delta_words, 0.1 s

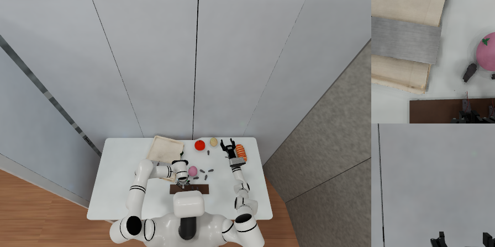R 271 1221 657, -20 -3 98, 98 9 20, 62. L -28 1342 394, 1 100 10, 100 -1 1, 13. Camera 1403, -1 84 55, 100 1 0

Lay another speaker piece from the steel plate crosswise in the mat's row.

L right 19 down 14 near 17 tipleft 1 close 13
